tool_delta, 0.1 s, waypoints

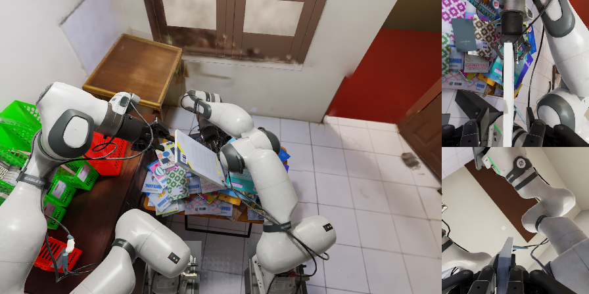R 1 856 505, 25 -11 -96, 74 -61 26, 14. L -172 645 442, 65 75 12, 71 -66 25, 52. Camera 1129, 1 83 55, 100 -1 0

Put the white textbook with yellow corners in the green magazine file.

R500500500501500499486 L496498531500500500501
